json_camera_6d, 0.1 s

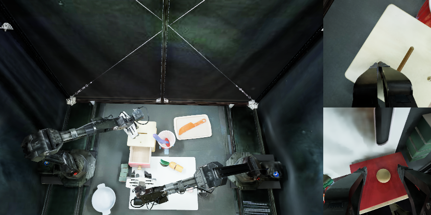R -120 354 1138, -20 -17 97, -96 -15 -22, 49. L -140 109 1182, 42 13 90, 52 78 -35, 0. Camera 1232, 1 -44 -90
{"right": {"position": [-0.120, 0.354, 1.138], "rotation": [-0.178, 0.975, 0.136, -0.964, -0.146, -0.221], "gripper": 0.049}, "left": {"position": [-0.140, 0.109, 1.182], "rotation": [0.744, -0.616, -0.259, 0.520, 0.777, -0.354], "gripper": 0.000}}

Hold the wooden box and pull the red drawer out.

{"right": {"position": [-0.119, 0.355, 1.134], "rotation": [-0.184, 0.973, 0.136, -0.962, -0.151, -0.226], "gripper": 0.050}, "left": {"position": [-0.145, 0.117, 1.190], "rotation": [0.760, -0.609, -0.225, 0.519, 0.778, -0.354], "gripper": 0.000}}
